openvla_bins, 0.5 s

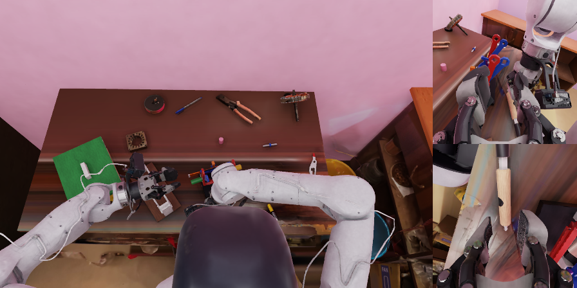R -6 231 1050, -18 50 85, -46 -81 38, 35. L -128 111 932, 95 -27 13, 29 70 -65, 30. Camera 1111, 1 -45 -90

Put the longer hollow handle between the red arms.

125 136 141 127 128 126 75 128 128 128 128 128 128 65
